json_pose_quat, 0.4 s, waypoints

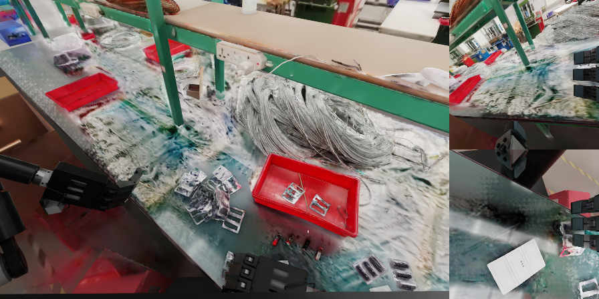R 130 -87 40, -15 -10 -98, -86 -47 18, 112, tips -112 -42 144, -157 -168 131, -131 -189 128, -106 -209 121. L 464 420 198, 89 31 -35, 31 -95 -5, 114, tips -111 41 144, -161 174 130, -136 197 129, -109 215 122. Base. Camera 41 -2 768, 70 1 -72, 0 -100 -1
{"right": {"position": [0.130, -0.087, 0.040], "rotation": [0.083, 0.857, -0.506, -0.039], "gripper": 0.112, "thumb": [-0.112, -0.042, 0.144], "index": [-0.157, -0.168, 0.131], "middle": [-0.131, -0.189, 0.128], "ring": [-0.106, -0.209, 0.121]}, "left": {"position": [0.464, 0.420, 0.198], "rotation": [0.110, -0.812, -0.114, -0.561], "gripper": 0.114, "thumb": [-0.111, 0.041, 0.144], "index": [-0.161, 0.174, 0.130], "middle": [-0.136, 0.197, 0.129], "ring": [-0.109, 0.215, 0.122]}, "base": [0.000, 0.000, 0.000]}

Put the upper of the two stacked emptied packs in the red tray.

{"right": {"position": [0.158, -0.070, 0.064], "rotation": [0.070, 0.896, -0.439, -0.015], "gripper": 0.101, "thumb": [-0.112, -0.044, 0.143], "index": [-0.150, -0.161, 0.134], "middle": [-0.125, -0.181, 0.132], "ring": [-0.099, -0.201, 0.125]}, "left": {"rotation": [0.110, -0.813, -0.114, -0.561], "thumb": [-0.112, 0.041, 0.144]}, "base": [0.000, 0.000, -0.001]}
